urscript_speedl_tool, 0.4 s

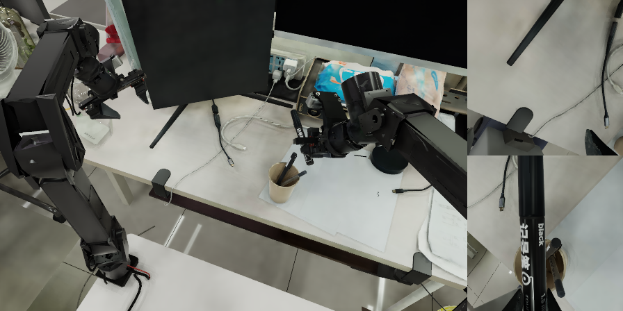R 160 535 437, -40 83 40, 91 32 26, 15. L -255 544 580, 30 93 24, 90 -35 25, 79. Camera 726, 0 78 62, 100 0 0

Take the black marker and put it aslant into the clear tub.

speedl(in_tool([0.030, -0.140, 0.033, 0.21, 0.20, 0.17]), a=5) # right
rq_move(255) # right
speedl(in_tool([-0.074, 0.117, -0.020, -0.33, -0.14, 0.57]), a=5) # left
rq_move(26) # left
